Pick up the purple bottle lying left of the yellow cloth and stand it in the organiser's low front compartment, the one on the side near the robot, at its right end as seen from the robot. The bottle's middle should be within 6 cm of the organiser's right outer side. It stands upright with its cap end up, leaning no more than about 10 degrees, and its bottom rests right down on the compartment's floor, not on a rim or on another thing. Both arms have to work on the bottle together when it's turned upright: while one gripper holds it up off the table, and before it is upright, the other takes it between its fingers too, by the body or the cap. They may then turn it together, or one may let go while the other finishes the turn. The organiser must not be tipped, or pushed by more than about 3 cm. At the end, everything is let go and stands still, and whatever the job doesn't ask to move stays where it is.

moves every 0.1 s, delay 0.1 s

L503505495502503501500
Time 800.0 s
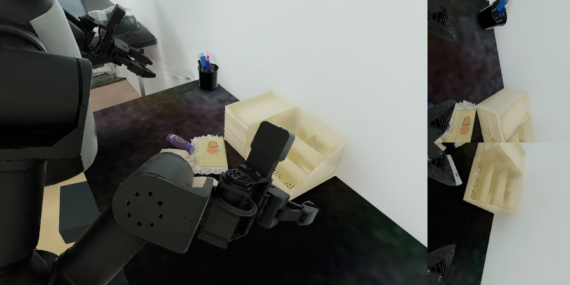C540 R540622353556555562574500433092e433615300 L451626491578559521526499404093e355615423

L507511490503507503500
L510520482505511506492
L512525478507514507493
L507519483504510504494
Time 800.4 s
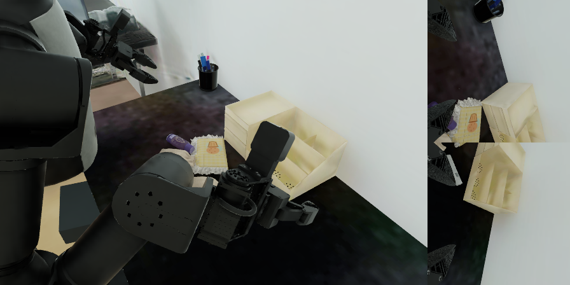C540 R540622353556555562574500433092e433615300 L455631487577562516515506401090e351613424

L506520484504510505492e482489512
L508525481507514507494e480487520
L509530476508517508490
L507531476507516508493
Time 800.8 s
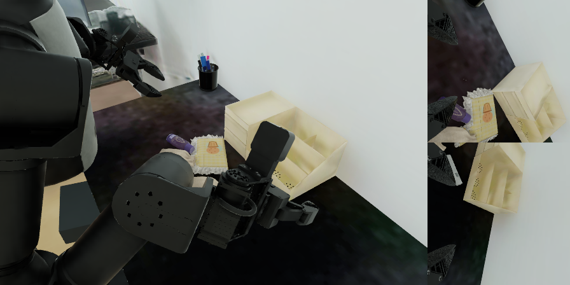C540 R540622353556555562574500433092e433615300 L458639480574566508497516401081e345609429

L506531477507516508490
L506531479508517508493
L504531481508517508491
L503530482507516507494
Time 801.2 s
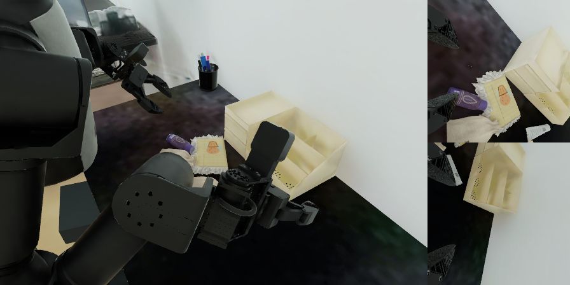C540 R540622353556555562574500433092e433615300 L461651472568574500472525407071e342605438

L502518489504509504500
L501516492504508504500
L502516492505510504500
L501518492505510504500
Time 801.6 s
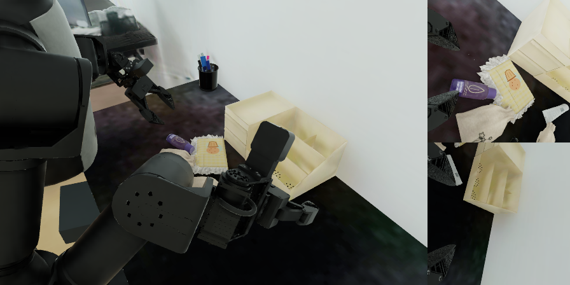C540 R540622353556555562574500433092e433615300 L462659467562578495457529415066e342602445

L501511495503506503500
L501509496502505502500
L501508496503505502500
L499509497503505503500
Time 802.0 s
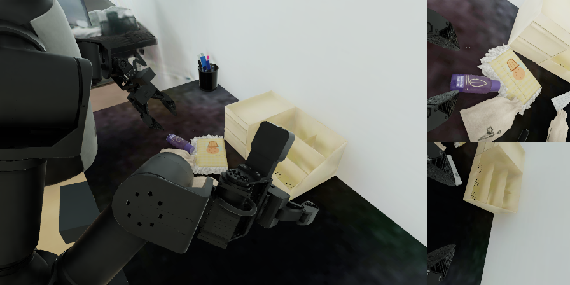C540 R540622353556555562574500433092e433615300 L462664465559581494448531421066e343601449

L500507497502504502500
L501506498502504501500
L501506497502504501500
L500506498502504502500
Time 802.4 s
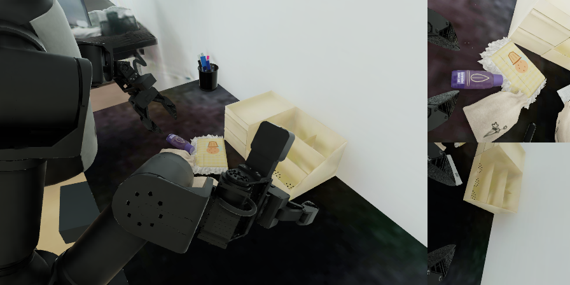C540 R540622353556555562574500433092e433615300 L462667464556583493443532425066e344600452

L500506498501503502500
L501503499
hold
hold
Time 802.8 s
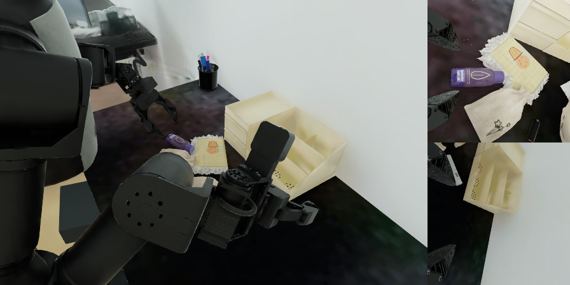C540 R540622353556555562574500433092e433615300 L462668463554584492440532427066e345600453

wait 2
L502506498497500503500
L504512496493500506500
L507515496491499507495
L508514496490499507495
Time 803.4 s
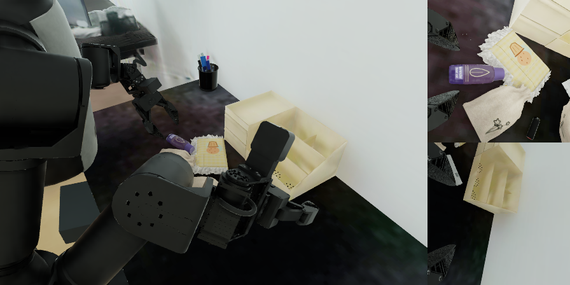C540 R540622353556555562574500433092e433615300 L462672462549586487438524426066e349602455

L506511497492500506500
L505508499496499504500
L504508497497499502500
L504507496
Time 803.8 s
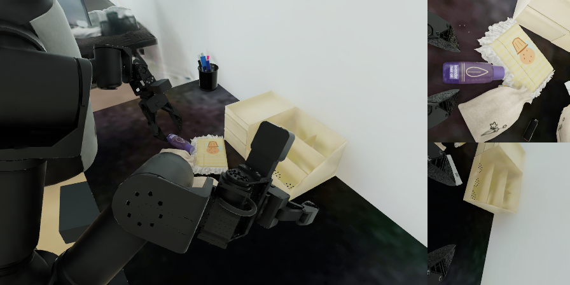C540 R540622353556555562574500433092e433615300 L464676461543588479437513423062e356604457

L503506497498500501500
L503505497498500502500
L503505497
L503505497498500501500
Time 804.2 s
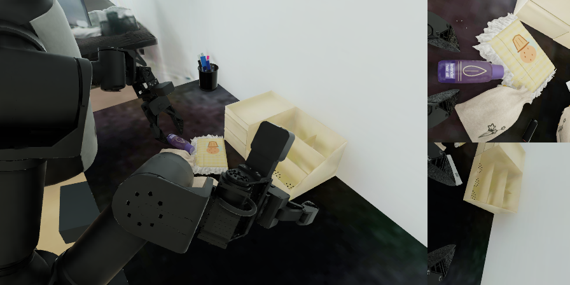C540 R540622353556555562574500433092e433615300 L465678460541588477437510423062e358606457

L502504498
L501502499499500500460
L501500498499500500460
L501500498499500500460
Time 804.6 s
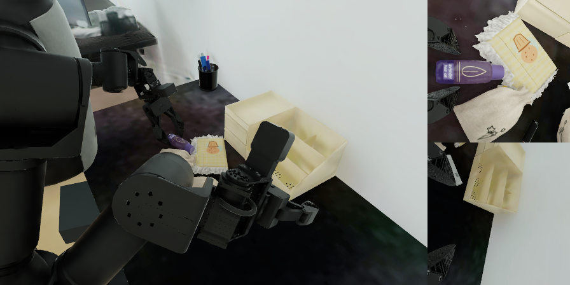C540 R540622353556555562574500433092e433615300 L466680460540588476437508423047e360606457

L500500499500500500462
L500500499500500500462
L500500499500500500462
hold
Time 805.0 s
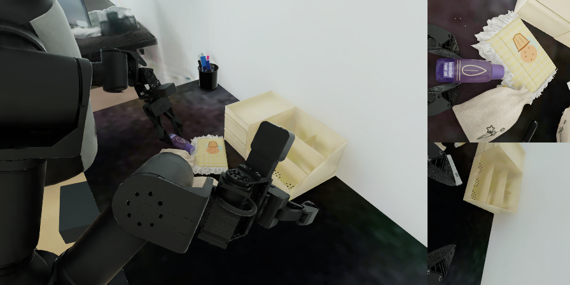C540 R540622353556555562574500433092e433616300 L466680460540588476436508423040e359606457

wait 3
R496502506503500502500 L500491500500500498490
R491505512506501505500 L501482500500501495490
R486508520510501507491 L501471501501502492490
R483509525513501508491 L500465502502502491490
R486508519510501507492e489499505 L500472502501501493490
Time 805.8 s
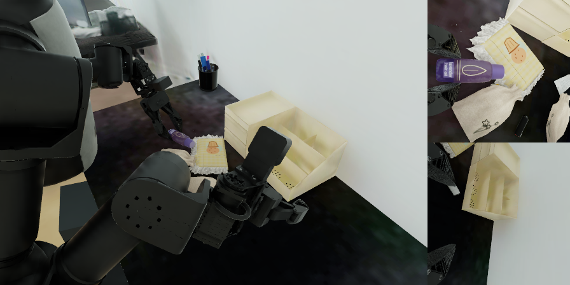C540 R536624359553552567573513433089e430616304 L466671459546585475436513424040e356604456

R487510515509501508490 L505473498501502492490
R484511520511501509493 L510469494502502491490
R487510514508501507495 L509473495501502492490
R486511513508501507492 L515480490501502492490
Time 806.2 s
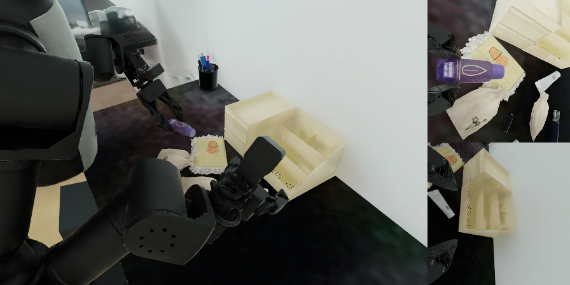C540 R530627368548547574570531436078e425615304 L469660458555580475436521426040e351603455

R484511520511502509493 L522482485501502491490
R486512514509501508495 L519485484501502492490
R486511515509501507492 L522490485501502492490
R484511521511501509493 L527494481501503491490
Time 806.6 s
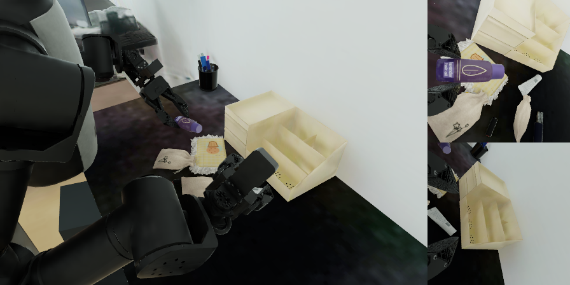C540 R525630375545540580566546440071e421613301 L476654453563573475437529428040e352604453

R484513517508500508495 L523496482501502493490
R486511517508501507492e491494492 L522497483501502493490
R483511522511501509493e491493492 L527496481501502491490
R484513518509500509495 L523497483501502493490
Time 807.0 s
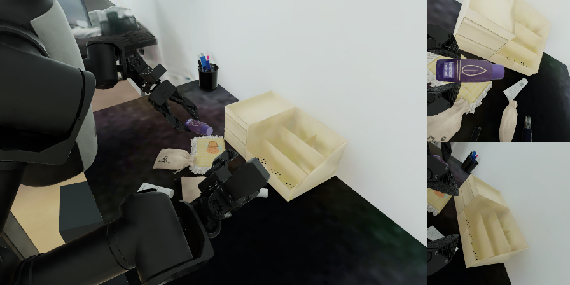C540 R519633383542533585559561447063e417611299 L486652446570566474439538430040e355608450

R488512520509500508495 L523497482501502493490
R490508526512501508500e499500500 L528496480501503490490
R490509523509501508500e502499496 L522497482500503492490
R493510522508500508500 L521498484501502493490
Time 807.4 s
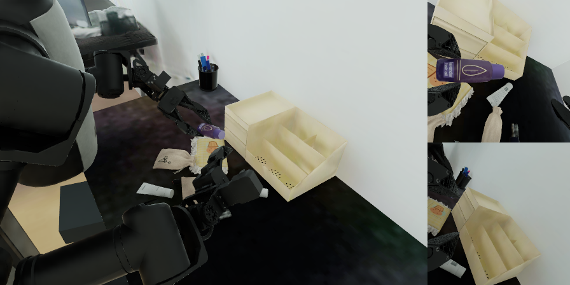C540 R515636392540524588551574457057e416610300 L496651438577558473442545432040e360611447

R498507524510500507500 L524496484502502492490
R500504524510501507500 L523497482501502493490
R500502515506501504500e510502493 L513498491500501496490
R502502512504500503500e513501489 L511498492500501497490
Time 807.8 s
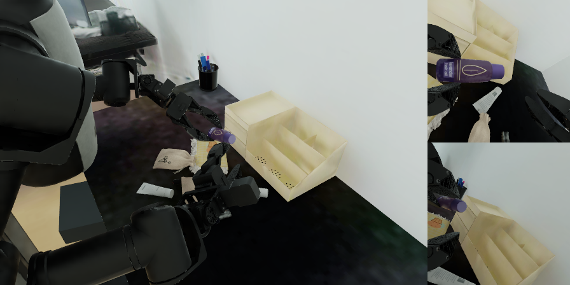C540 R514638401539517591543583466057e417612302 L504650432581551472445552434040e365614445

R501504511504499503500 L512498493501501496490
R503502512504500503500 L512497491501501496490
R504500510504500503500e512502494 L509498493500501497490
R503500509504500503500e514501488 L508498494
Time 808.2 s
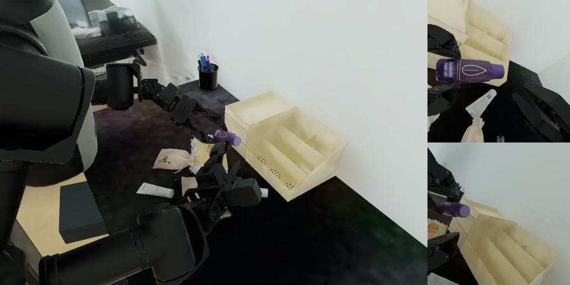C540 R515639405538513591540587471057e421613300 L508649429583547471447554435040e367615443

R500503506 L507498496501501498490
R500502506502500502500 L506498497501501497490
R502501505e512500490 L506498497
R502501506502500501500e515499486 L505500497
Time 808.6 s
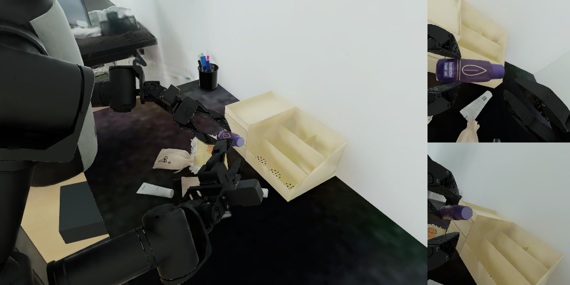C540 R516639407538511592537589474057e425613298 L510649428584545471448556436040e369615443

R499502506501499501500 L505498497500500498490
R499501504 L503499499
Re504499496 L501500499
Re504499496
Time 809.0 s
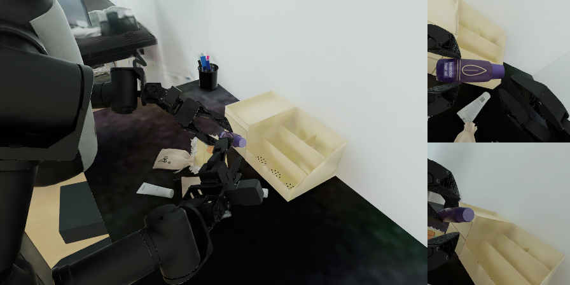C540 R516640409538510592536590475057e428613295 L511649427585544471449557436040e370615442

hold
hold
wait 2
R503501507500500501495
R506501513500500501495
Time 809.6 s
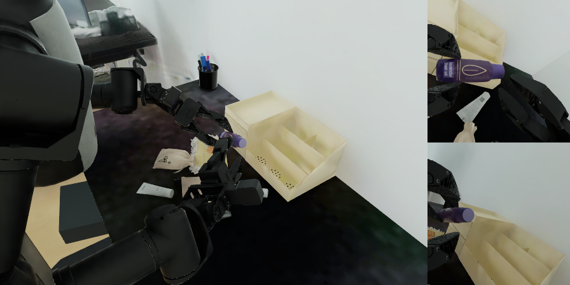C540 R516640409538510592536590475056e430613294 L512649427585544471449557436040e370615442

R506499512e518502497
R504500510500499500495e520500492
R502503509
R502501509
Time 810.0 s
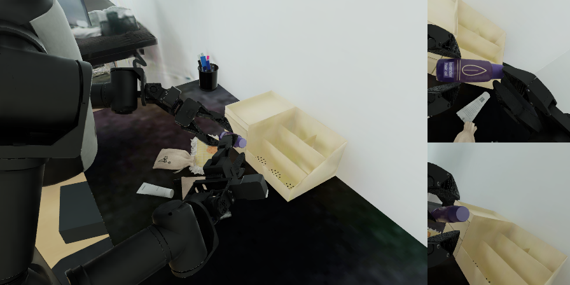C540 R518640413538511592535590475050e435614294 L512649427585544471449557436040e370615442

R503500507
R503500506e513499495
R503500506e515498493
R501501506
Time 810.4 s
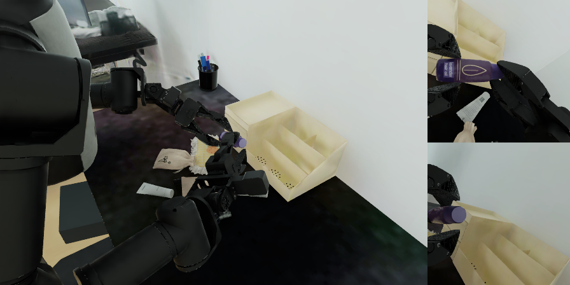C540 R520640416538511592535590475049e438614295 L512649427585544471449557436040e370615442

R500500505
R501500502500500500460
R500500501500500500460
R500500500500500500461
